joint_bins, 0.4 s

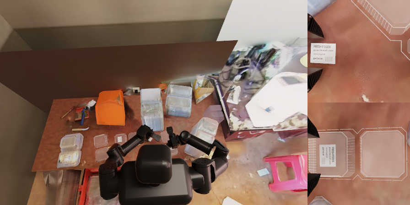R joints -30 -45 63 -105 -122 46 -73, 279 -156 113, 1 0 -100, 17 -98 0, 60. L joints -34 14 -65 -67 -53 13 -72, 395 46 25, 0 0 -100, -82 57 0, 52. Camera -36 -8 1497, 49 -1 -87, -5 -100 -2

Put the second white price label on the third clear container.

127 128 129 128 128 127 128 164 126 124 125 139 129 122 133 139
